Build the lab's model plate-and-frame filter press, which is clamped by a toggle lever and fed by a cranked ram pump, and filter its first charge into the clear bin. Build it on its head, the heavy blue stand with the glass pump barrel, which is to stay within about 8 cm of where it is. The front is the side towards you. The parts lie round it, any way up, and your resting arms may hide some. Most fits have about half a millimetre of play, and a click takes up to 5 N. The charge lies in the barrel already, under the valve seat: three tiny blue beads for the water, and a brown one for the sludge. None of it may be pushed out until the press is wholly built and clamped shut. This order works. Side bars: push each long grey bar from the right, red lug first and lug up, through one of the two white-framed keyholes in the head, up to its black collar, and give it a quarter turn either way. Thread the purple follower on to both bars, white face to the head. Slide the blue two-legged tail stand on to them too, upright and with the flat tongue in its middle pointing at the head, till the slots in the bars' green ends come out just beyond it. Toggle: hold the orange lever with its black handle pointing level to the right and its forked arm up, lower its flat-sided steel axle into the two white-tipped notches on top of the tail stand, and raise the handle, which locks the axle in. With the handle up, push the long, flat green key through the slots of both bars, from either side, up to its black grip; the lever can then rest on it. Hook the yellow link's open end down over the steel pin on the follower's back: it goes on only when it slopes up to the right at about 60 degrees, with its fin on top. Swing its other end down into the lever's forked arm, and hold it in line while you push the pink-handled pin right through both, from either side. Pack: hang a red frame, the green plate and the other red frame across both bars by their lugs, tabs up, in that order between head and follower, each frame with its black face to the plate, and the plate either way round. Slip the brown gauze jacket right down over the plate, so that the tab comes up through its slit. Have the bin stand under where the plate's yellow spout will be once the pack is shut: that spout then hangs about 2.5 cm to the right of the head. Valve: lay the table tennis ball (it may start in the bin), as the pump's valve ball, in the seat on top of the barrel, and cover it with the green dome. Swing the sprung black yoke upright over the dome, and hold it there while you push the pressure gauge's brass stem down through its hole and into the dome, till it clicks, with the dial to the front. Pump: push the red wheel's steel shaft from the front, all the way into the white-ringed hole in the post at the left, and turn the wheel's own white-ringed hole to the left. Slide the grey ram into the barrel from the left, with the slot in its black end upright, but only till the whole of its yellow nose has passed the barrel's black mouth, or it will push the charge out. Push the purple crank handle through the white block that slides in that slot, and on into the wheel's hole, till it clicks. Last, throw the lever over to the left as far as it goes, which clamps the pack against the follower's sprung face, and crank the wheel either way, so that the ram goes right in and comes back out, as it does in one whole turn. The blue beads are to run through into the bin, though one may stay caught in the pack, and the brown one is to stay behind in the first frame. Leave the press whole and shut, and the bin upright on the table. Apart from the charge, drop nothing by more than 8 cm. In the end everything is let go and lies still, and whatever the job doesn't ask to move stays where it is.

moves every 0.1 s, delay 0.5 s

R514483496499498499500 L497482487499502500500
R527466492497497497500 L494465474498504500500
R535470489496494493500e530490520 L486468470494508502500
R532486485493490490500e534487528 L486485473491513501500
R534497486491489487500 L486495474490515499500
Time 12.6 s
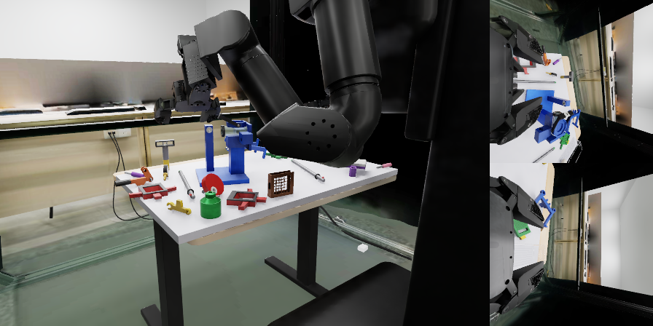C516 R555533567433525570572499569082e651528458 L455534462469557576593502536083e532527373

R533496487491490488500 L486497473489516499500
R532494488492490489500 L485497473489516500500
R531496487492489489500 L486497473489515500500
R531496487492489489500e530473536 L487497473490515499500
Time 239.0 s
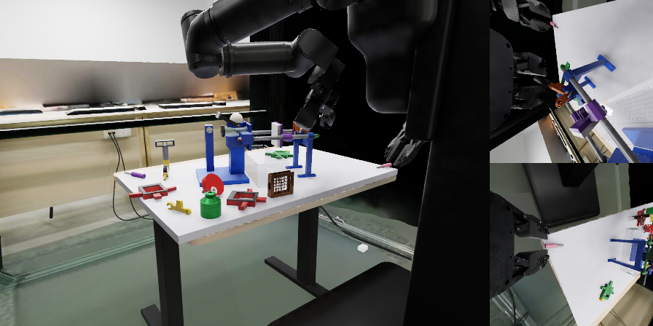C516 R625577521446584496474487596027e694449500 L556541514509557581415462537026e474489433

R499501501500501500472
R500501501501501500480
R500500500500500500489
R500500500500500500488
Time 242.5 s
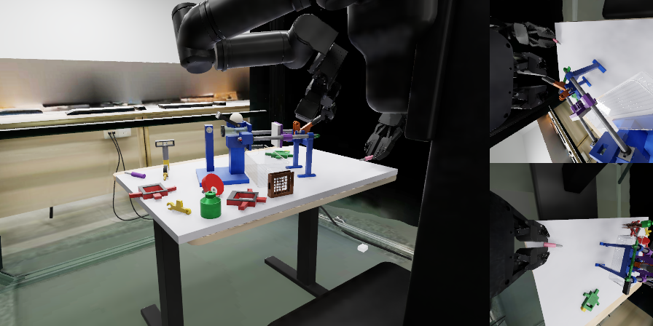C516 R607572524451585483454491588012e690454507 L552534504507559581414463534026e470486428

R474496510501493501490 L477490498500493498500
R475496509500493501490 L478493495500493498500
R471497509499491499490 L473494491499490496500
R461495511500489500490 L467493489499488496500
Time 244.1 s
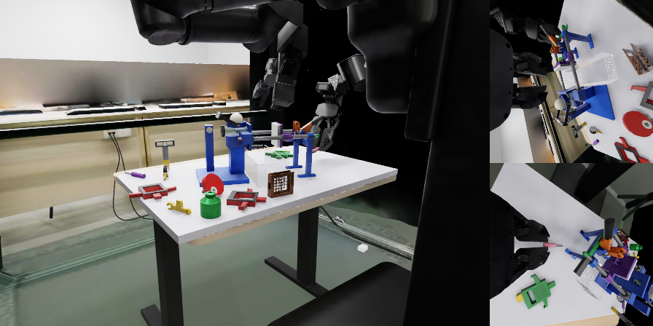C516 R561567535469586459416496555012e654475534 L512526491479564574403480490026e462474391

R476496510500494500490 L485507483498493497500
R477498511500494499490 L485507484498493497500
R471497510500491499490 L481508481499490496500
R461495510500489500490 L475510475498488496500
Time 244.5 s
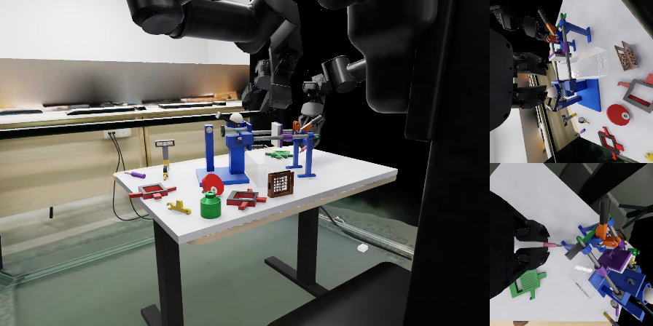C516 R550566537476586455410498543012e640478537 L504528484473566570404484478026e463471380

R476497510500494500490 L485508483498493497500
R491499508 L485508482499492497500
R501500505 L481510478499490496500
L476513472498488495500
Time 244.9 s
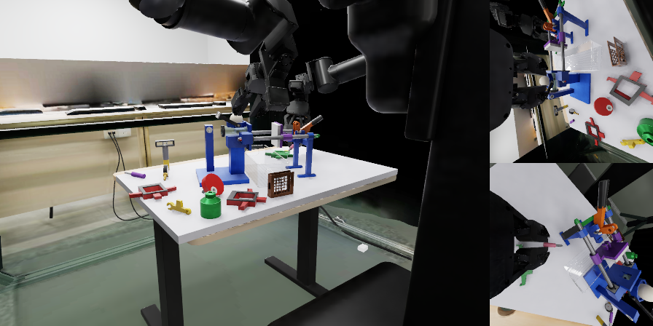C516 R539565539483586451405499532012e623481537 L496530477467569565407487466026e466467370

L477514472498488495500
L478516471498488496500
L480517470498489496500e510480488
L488511481498493498500e505486495
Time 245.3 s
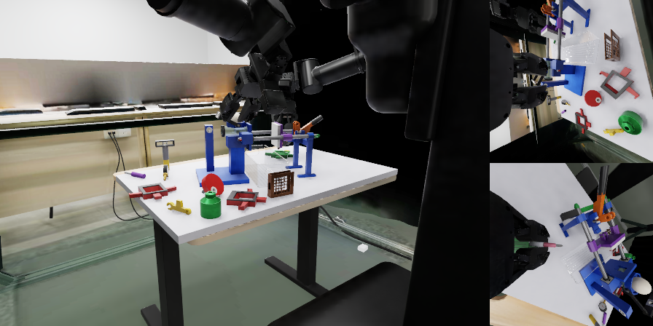C516 R531564542487586450403499524012e608483535 L488533469462571559411491455026e470462361

L489512480498494498500
L487515477499492497500
L483520468498489497500
L491513480498494498500
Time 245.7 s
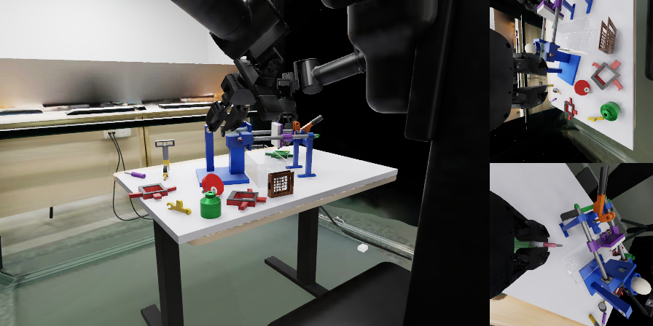C516 R531564542487586450403499524012e608483535 L480538458458575551419495441026e475456353

L493514480498494497500
L491517476499493497500
L488522468498491497500
L493515479498494498500
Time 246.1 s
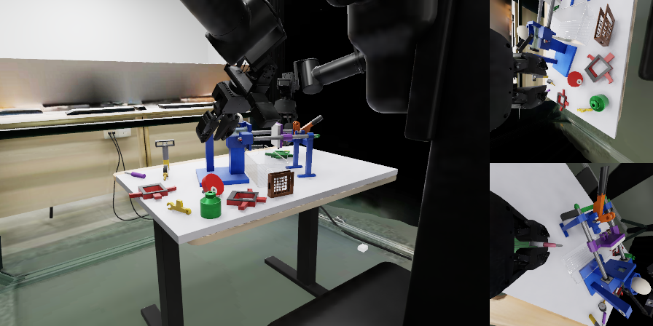C516 R531564542487586450403499524012e608482535 L474543449455577545426497432026e478451350

L495515480499495498500
L494519476500494497500
L493523469498493497500
L495515479498495498500
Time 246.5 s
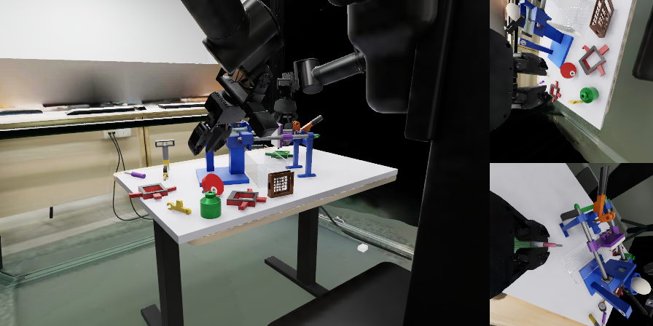C516 R531564542487586450403499524012e608482535 L470549441454580539433498426026e480448348

L497512484499496499500e497499503
L497511485500496499500e496499504
L499512485499497498500
L499509489499498499500
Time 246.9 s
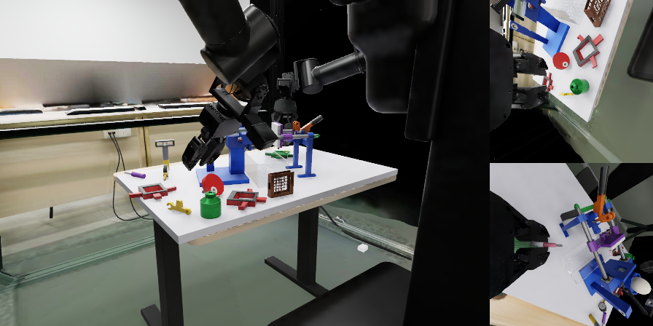C516 R531564542487586450403499524012e608482535 L468556432454582535440500420026e481447347

L499508491499498499500
L499507492
L499505494500498499500
L500505494
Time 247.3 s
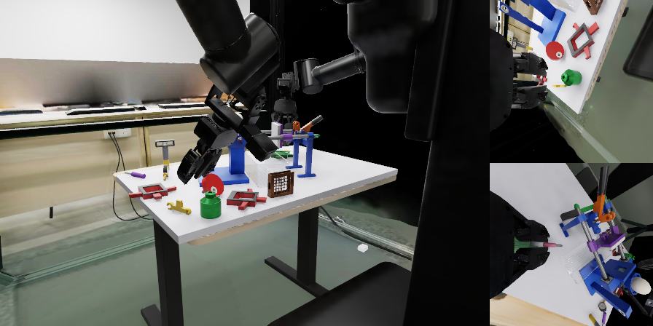C516 R531564542487586450403499524012e608482535 L466561425453583531445500417026e481447348

L500505495
L500505495500499500500
L499504495
L500503497
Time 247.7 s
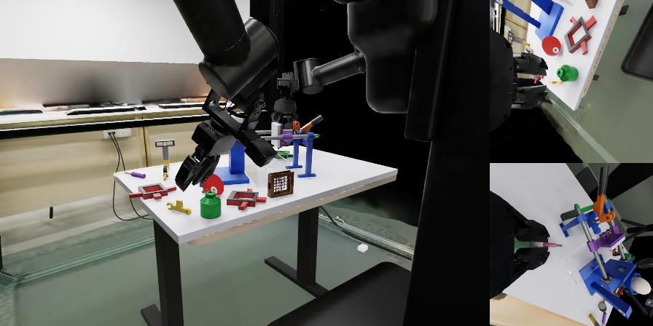C516 R531564542487586450403499524012e608482535 L465564422453584529447500415026e481447348

L500501498
hold
hold
L497510505
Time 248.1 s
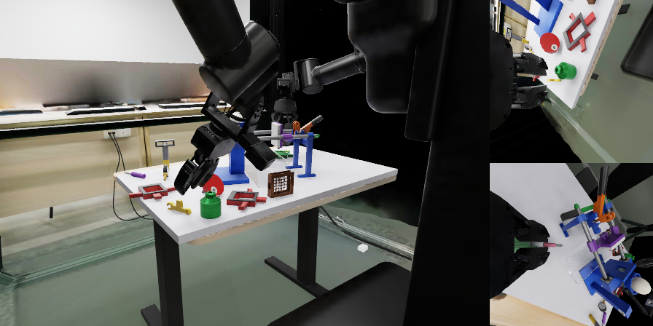C516 R531564542487586450403499524012e608482535 L465565420453584528448500414026e481447348

L493517508
L492518509500500499500
L492514508
L493510508
L494508506
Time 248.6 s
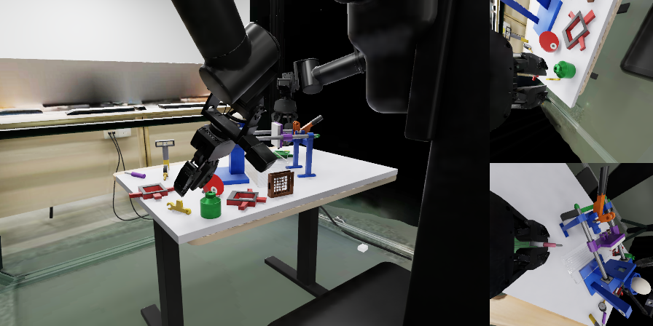C516 R531564542487586450403499524012e608482535 L465566419453584528449500414026e480448348

L494506505
L495505504
L496504504
L496504504
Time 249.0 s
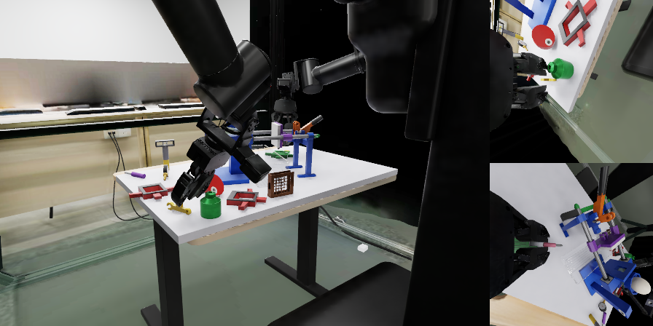C516 R531564542487586450403499524012e608482535 L462573422454584527449500414026e477454351

L496504505
L496504505
L497502504501500500473
L498500503501500500473
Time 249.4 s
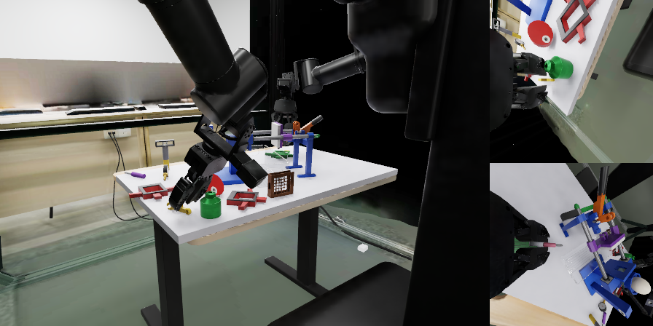C516 R531564542487586450403499524012e608482535 L461576422454585527449500414026e476456352

L498499502501500500481
L498499502500500501493
L498499502500500501493
L498499502500500500493
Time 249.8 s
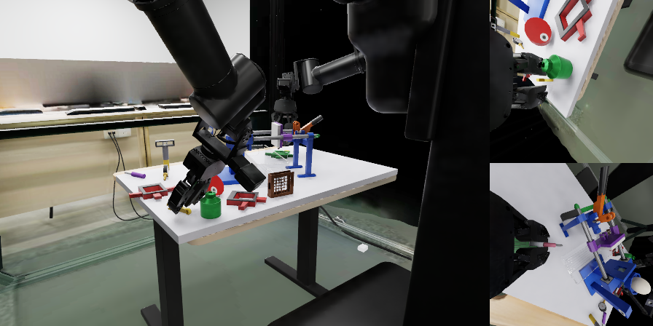C516 R531564542487586450403499524012e608482535 L460578423454585527449500414023e475458353

L498498502
L498498503
L499499502
L499499502
